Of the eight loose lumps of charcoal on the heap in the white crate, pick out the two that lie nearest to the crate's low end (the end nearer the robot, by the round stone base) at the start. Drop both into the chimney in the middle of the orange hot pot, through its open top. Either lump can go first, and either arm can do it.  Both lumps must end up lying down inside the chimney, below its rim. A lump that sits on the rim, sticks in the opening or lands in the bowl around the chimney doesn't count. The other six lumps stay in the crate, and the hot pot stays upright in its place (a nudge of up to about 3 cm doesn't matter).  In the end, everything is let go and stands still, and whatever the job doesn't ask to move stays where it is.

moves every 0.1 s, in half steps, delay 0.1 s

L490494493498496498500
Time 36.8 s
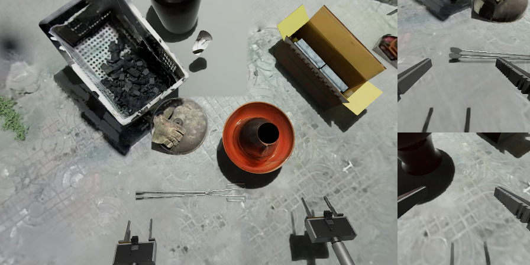C584 R628763208495569572600501506092e642718082 L437774182495567574600499508093e441721053 E500543

R496506496 L479490487496492498500
R496506496 L461478476492484498500
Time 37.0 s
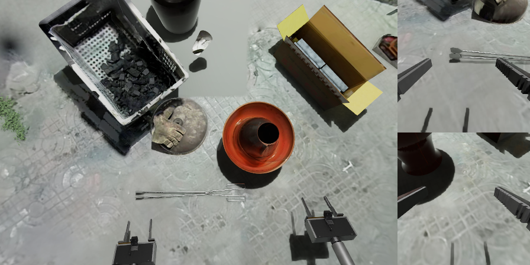C584 R628763208495569572600501506092e642718082 L436773181495568573600498509093e441721053 E500543

R498502498 L444466466488478495500
R496502498 L427454455485470491500
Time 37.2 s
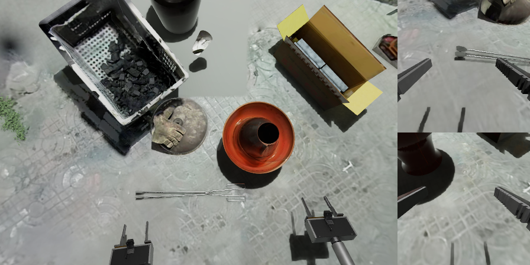C584 R628763208495569572600501506092e642718082 L432769178491570570599496517093e441721053 E500543

R496504498 L413444444483464487500
R498504498 L407436442483460487500
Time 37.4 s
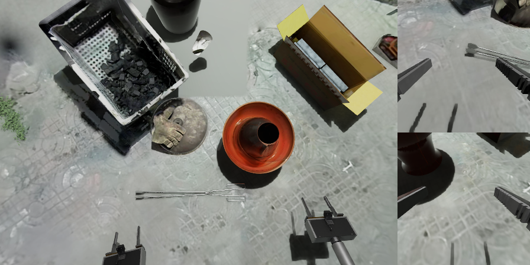C584 R628763208495569572600501506092e642718082 L423764172485575564595493529093e441721054 E500543

R498504498 L405436442481460487500
R496502498 L405434442481460487500
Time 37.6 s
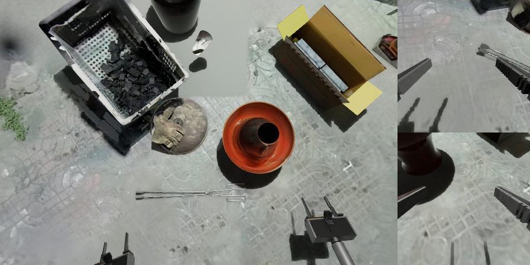C584 R628763208495569572600501506092e642718082 L413757166480580556589491545093e440720058 E500543

R498504498 L403430442481458487500
L403430444481460487500
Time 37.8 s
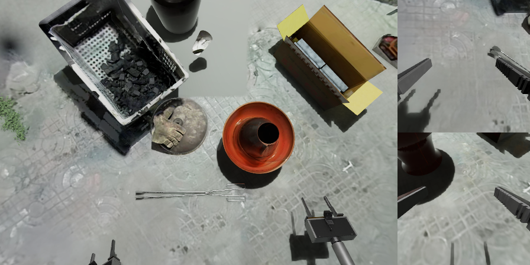C584 R628763208495569572600501506092e642718082 L403750159476585546580490559093e437719066 E500543

L405428444483460487500
L405428444483458489500
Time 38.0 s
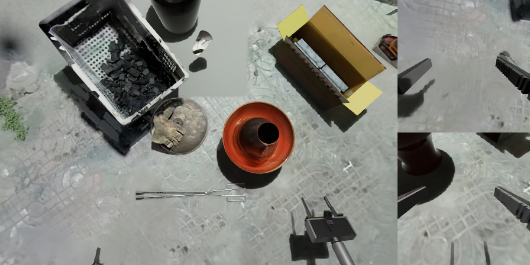C584 R628764208495569572600501506092e642718082 L392742153475590536569491572093e433716075 E500543

L403430444481458487500
L405430444483460487500
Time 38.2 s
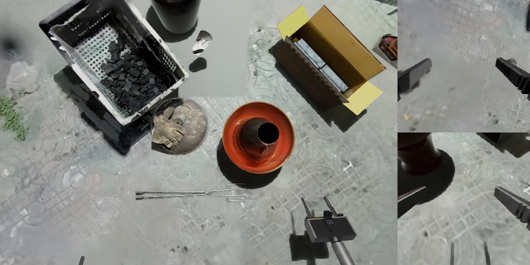C584 R628764208495569572600501506092e642718082 L382735146474593525556493583093e426711084 E500543

L409430446483462487500
L425442455485468489500
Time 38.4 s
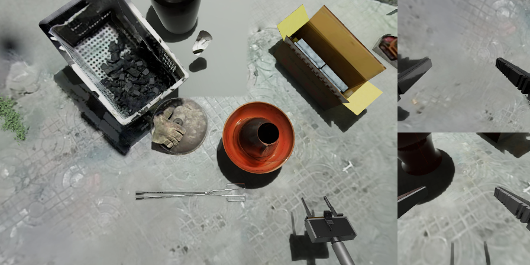C584 R628764208495569572600501506092e642718082 L372728140476596515543497590093e418704091 E500543

L438450464488474493500
L457466475492482496500
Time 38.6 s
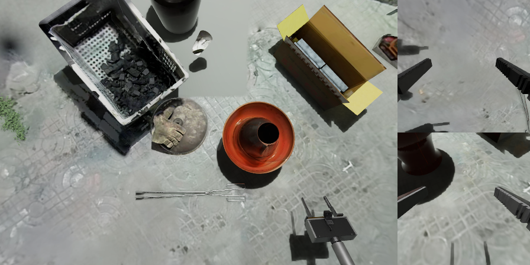C584 R628764208495569572600501506092e642718082 L364722135478597507532500595093e411698096 E500543

L471480482496490496500
L487490491
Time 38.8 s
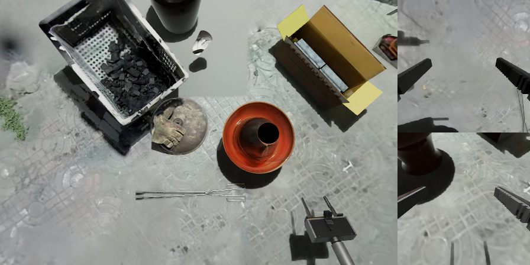C584 R628764208495569572600501506092e642718082 L360719133479598503526502597093e408694097 E500543

L496496498
hold
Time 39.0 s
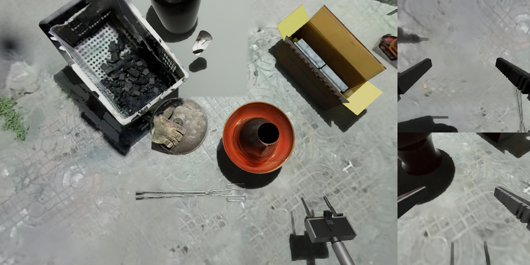C584 R628764208495569572600501506092e642718082 L359718132480598503524502597093e407693098 E500543

hold
B504503496
B508506490
B511509486
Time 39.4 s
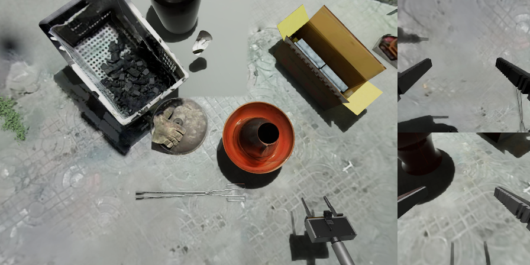C584 R629764208495569572600501506092e642718082 L359718133480598503525502597093e407693098 E500543

B514511484
B514511483
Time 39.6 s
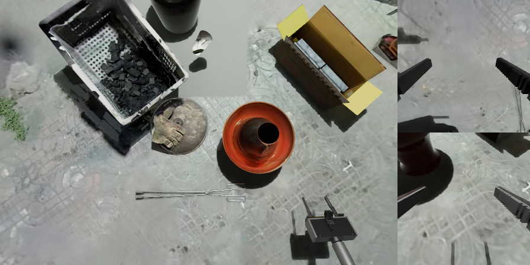C584 R630764208496569572600501505092e641718082 L359718137480598503526502596093e406693101 E500543

B514511482
B514511482
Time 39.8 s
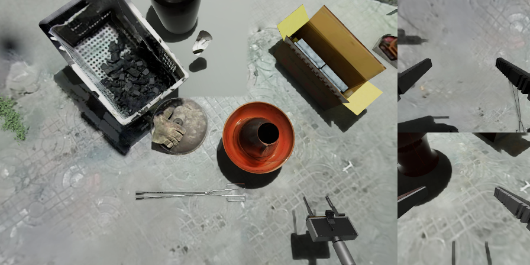C584 R631764209497569572600501503092e640718083 L360718141480598503528502596093e406693106 E500543

B514511482
B515512482
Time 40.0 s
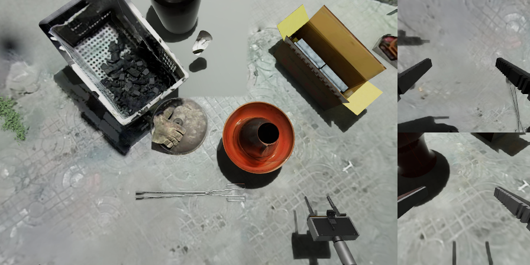C584 R632764209498569572600501501092e639718083 L360718147480598504530502595093e405693110 E500543

B515512482
B515512482
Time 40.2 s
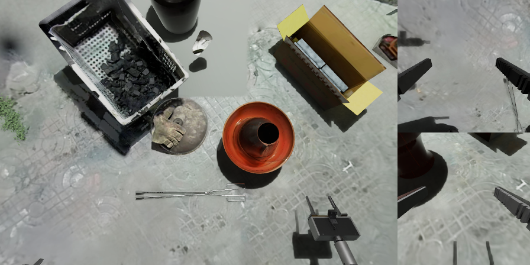C584 R634764209500569572600501499092e639718083 L360718152480598504531502595093e405693114 E500543

B515511482
B514511482
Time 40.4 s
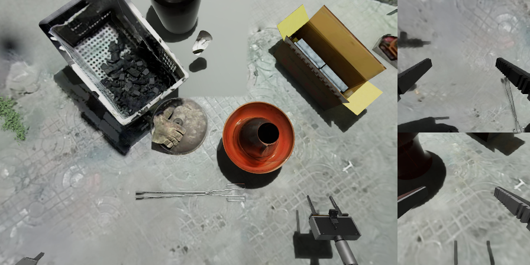C584 R635764209501569572600501498092e638718083 L361718157480598504533502594093e405693119 E500543

B514511482
B514511482
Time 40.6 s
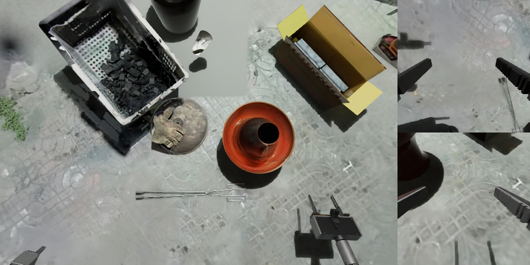C584 R637764210502569572600501496092e637718083 L361718162480598505535502594093e405693123 E500543

B514512483
B514512483
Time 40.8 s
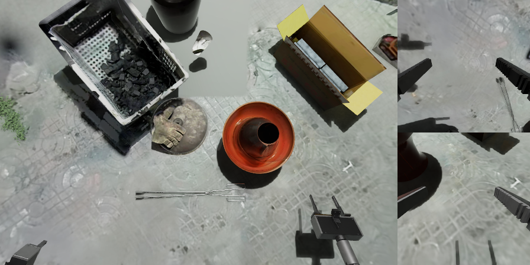C584 R638764210504569572600501494092e636718083 L362718167480598505536502593093e405693127 E500543

B515512482
B515511482
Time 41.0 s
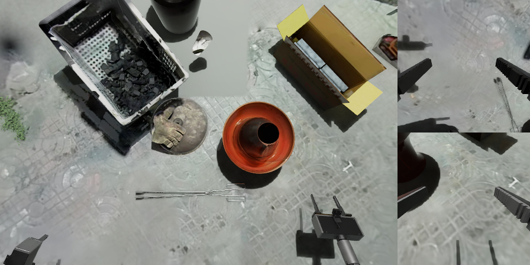C584 R639764210505569572600501492092e635718084 L362718172480598505538502592093e404693132 E500543

B515511482
B514511482
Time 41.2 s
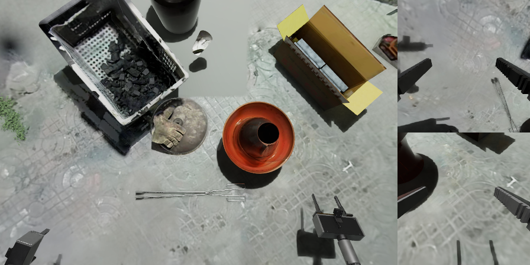C584 R641764210506569572600501491092e634718084 L363718177481598506540502592093e405693136 E500543

B514511482
B514512482
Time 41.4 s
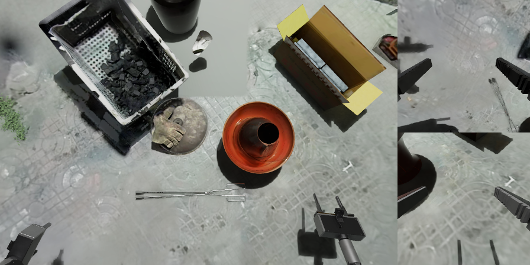C584 R642764210507569572599501489092e633718084 L364718183481598506541502591093e405693140 E500543

B514512482
B514512482
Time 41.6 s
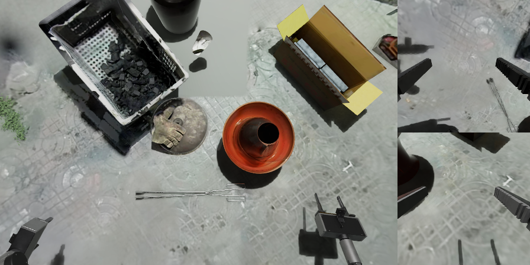C584 R644764210509569571599501487092e633718084 L365718188481598506543502590093e405693145 E500543

B515511482
B515511482
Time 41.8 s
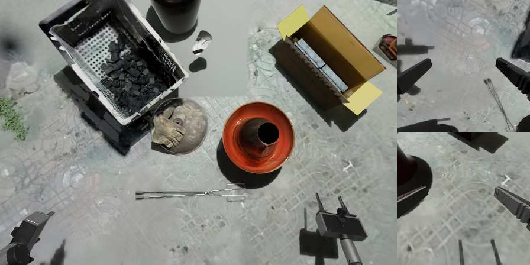C584 R645764210510569571599501485092e632718085 L366718193481598507545502589093e405693149 E500543

B515511482
B514512482
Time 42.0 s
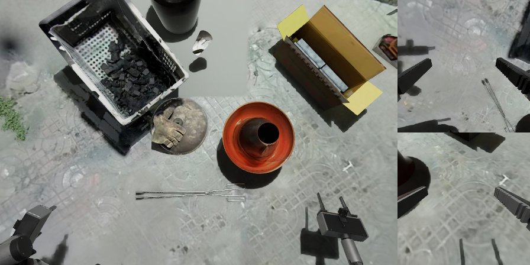C584 R647764210511569571599501483092e631718085 L367718198481598507546502589093e406693154 E500543

B514512482
B514512482
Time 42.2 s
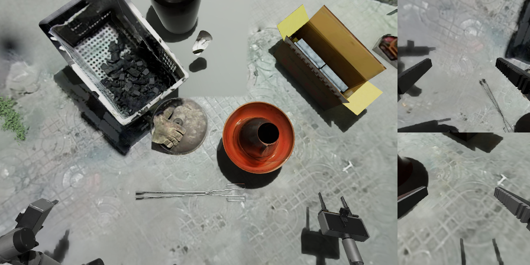C584 R648764210512569571598501482092e630718085 L369718203481598508548502588093e406693158 E500543

B514511482
B514511482
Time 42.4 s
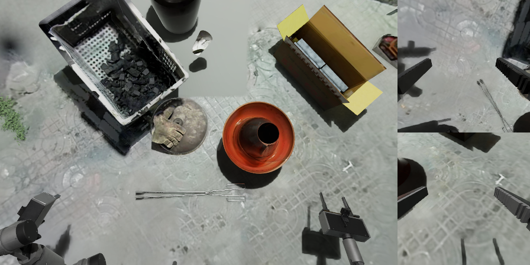C584 R649764210514569571598501480092e629718085 L370718208481598508549502587093e406693162 E500543

B514511482
B514512482
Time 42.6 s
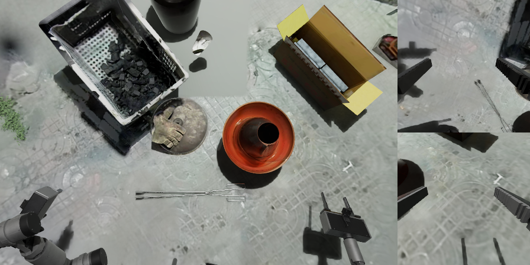C584 R651764210515569570598501478092e628718086 L371718213481598508551502586093e407693167 E500543

B515512482
B515512483
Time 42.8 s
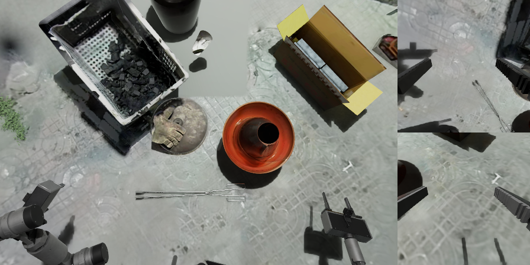C584 R652764210516569570597501476092e628718086 L373718218482598509552502585093e408693171 E500543

B515512483
B514512483
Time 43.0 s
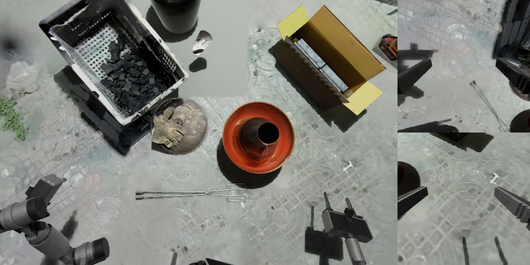C584 R654764210518569570597501475092e627718087 L374718223482598509554502584093e409693175 E500543

B514511482
B514511482
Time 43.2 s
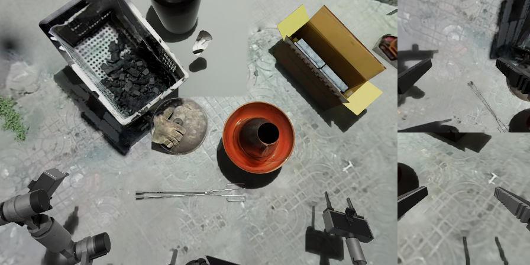C584 R655764210519569570596501473092e626718087 L376718228482598509555502583093e409693179 E500543

B514511482
B514512482
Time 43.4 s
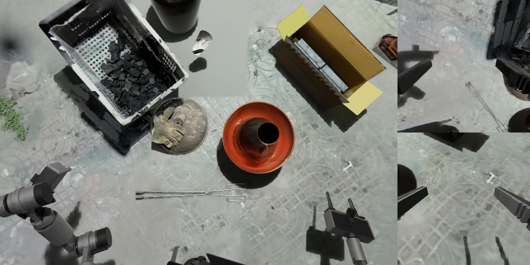C584 R656764210520569569596501471092e625718087 L378718232482598509557502582093e410693184 E500543

B514512482
B514512482
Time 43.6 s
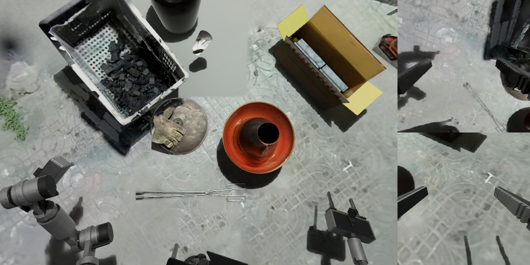C584 R658764210521569569595501469092e624718088 L379718237482598510558502581093e411693188 E500543

B514512482
B514511482
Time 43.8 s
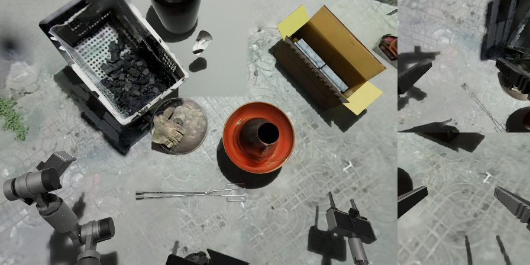C584 R659764210522569568595501468092e624718088 L381718242482598510560502580093e412693192 E500543

B514511482
B515511482
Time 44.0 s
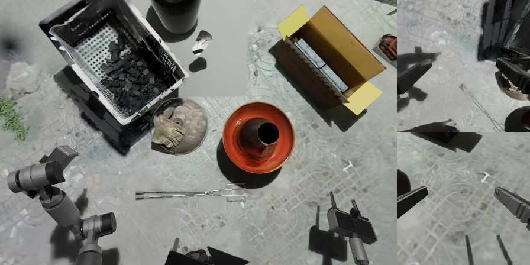C584 R660764209524569568594501466092e623718089 L383718247483598510561502579093e413693196 E500543

B515512482
B515512482
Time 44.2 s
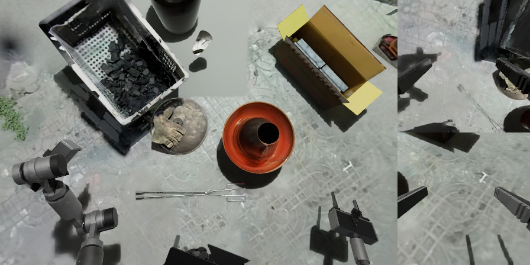C584 R662764209525569568593501464092e622718089 L386718251483598511563502578093e415693201 E500543

B514512482
B514512482
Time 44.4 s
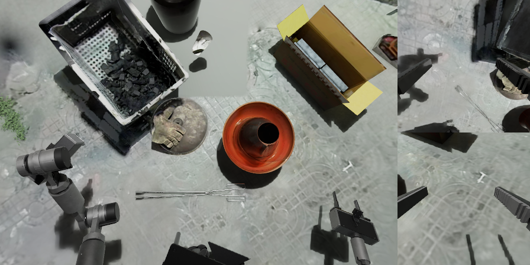C584 R663764209526569567593501463092e621718090 L388718256483598511564502577093e416693205 E500543

B514512482
B514512482
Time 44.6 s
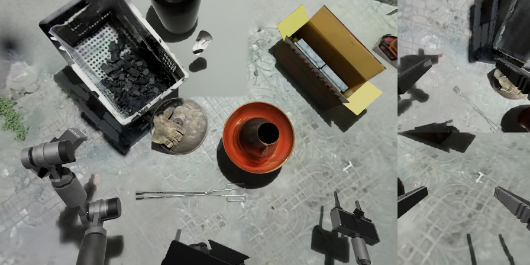C584 R665764209527569567592501461092e621718090 L390718261483598511565502576093e417693209 E500543

B514512482
B514511482
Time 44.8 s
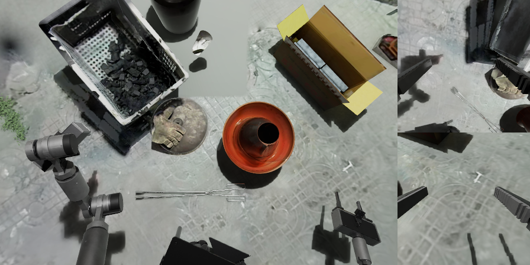C584 R666764208529569566591501459092e620718091 L392718266483598512567502574093e419693213 E500543

B514511482
B514511482
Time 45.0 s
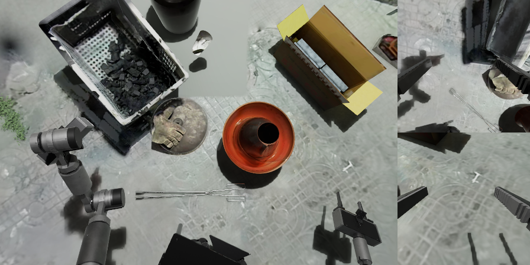C584 R667764208530569566591501458092e619718091 L395718270484598512568502573093e420693217 E500543

B514512483
B514512483
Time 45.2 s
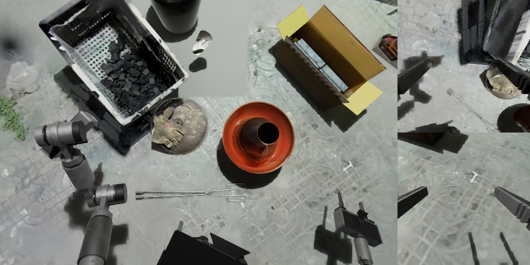C584 R669764207531569565590501456092e618718092 L397718275484598512569502572093e422693221 E500543

B514512482
B514512482
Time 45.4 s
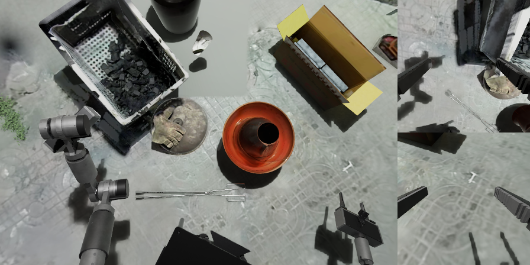C584 R670764207532569564589501455092e618718092 L400718279484598513571502571093e423693225 E500543

B514512482
B514512482
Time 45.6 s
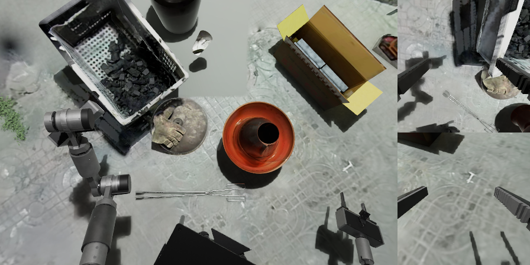C584 R671764207533569564588501453092e617718093 L403718284484598513572502569093e425693229 E500543

B514512482
B514511482
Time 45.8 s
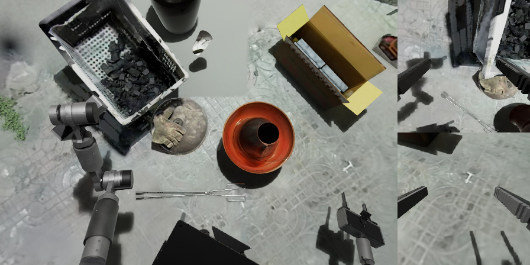C584 R673764206534569563587501451092e616718093 L405718288485598513573502568093e427693233 E500543

B514511482
B514511482
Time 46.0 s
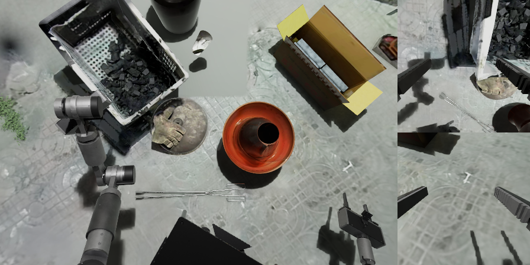C584 R674764206535569563586501450092e615718094 L408718292485598513574502567093e428693237 E500543

B514512482
B514512482
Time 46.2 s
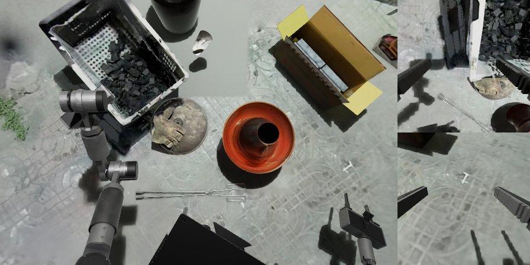C584 R675764205537569562586501448092e615718095 L411718296485598514576502565093e430693241 E500543

B514512482
B514512482
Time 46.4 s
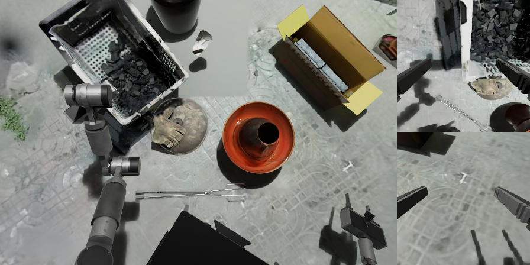C584 R677764205538569561585501447092e614718095 L414718301485598514577502564093e432693245 E500543

B514512482
B514512482
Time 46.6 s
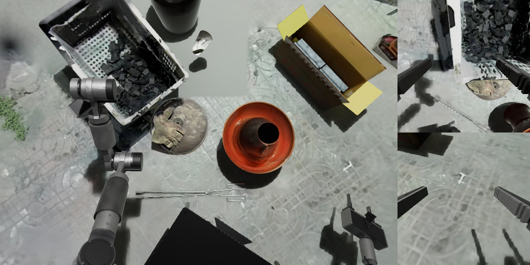C584 R678764204539569561584501445092e613718096 L417718305485598514578502563093e434693249 E500543

B514512482
B514512482
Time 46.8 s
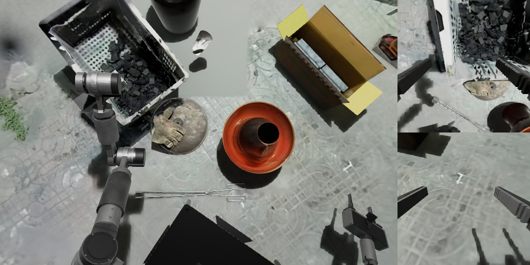C584 R679764204540569560583501444092e613718096 L420718309486598514579502561093e437693253 E500543

B514512483
B514512483
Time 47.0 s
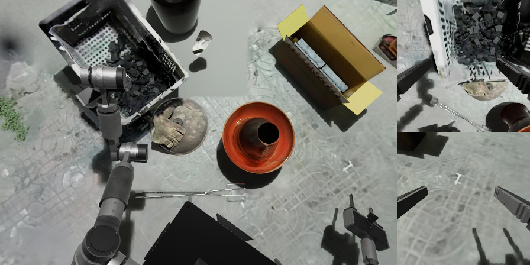C584 R680764203541569559582501442092e612718097 L423718313486598515580502560093e439693257 E500543

B514512482
B514511482
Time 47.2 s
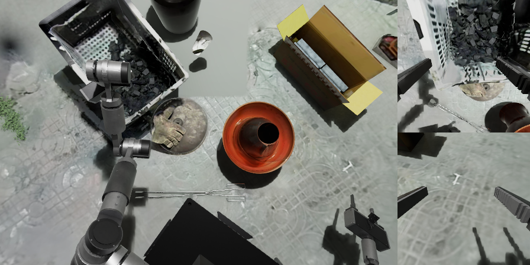C584 R682764203542569559581501441092e611718098 L426718317486598515581502558093e441693260 E500543

B514511482
B514511482
